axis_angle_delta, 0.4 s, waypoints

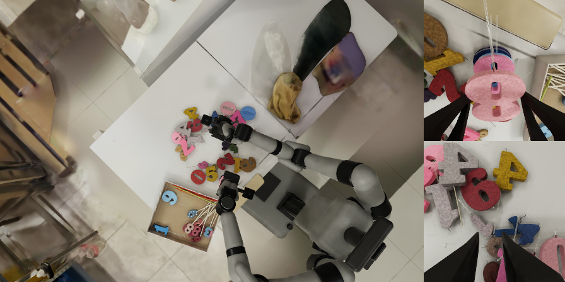R 605 -23 51, 50 19 -85, 32 -95 -3, 30. L 388 138 94, -1 2 -100, -31 95 2, 64. Camera 517 95 1366, 3 -5 -100, -78 -63 0

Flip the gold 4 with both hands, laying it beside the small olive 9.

right position: 2.1 -0.3 -3.1; rotation: 0.07 -0.17 0.98 2.6; gripper: 1.7
left position: -0.2 0.1 -3.2; rotation: 0.05 0.93 0.36 0.7; gripper: 2.4
